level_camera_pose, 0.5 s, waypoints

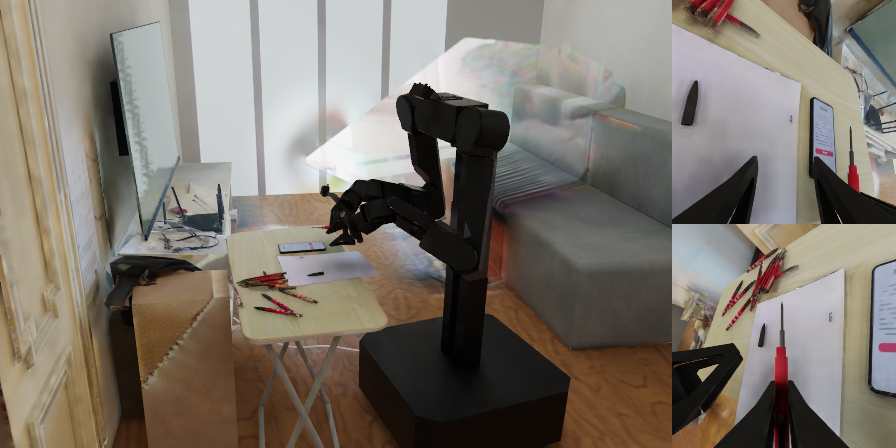R -10 700 1902, -50 50 -71, -34 64 69, 9. L -14 705 1804, -80 56 23, -23 -62 75, 43. Camera 803, 0 34 94, 100 0 0
R498675726450550429466564569009 L496676701420556523477438575043

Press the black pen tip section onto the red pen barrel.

R498675726450550429466564569000 L493679689440579486470494595045
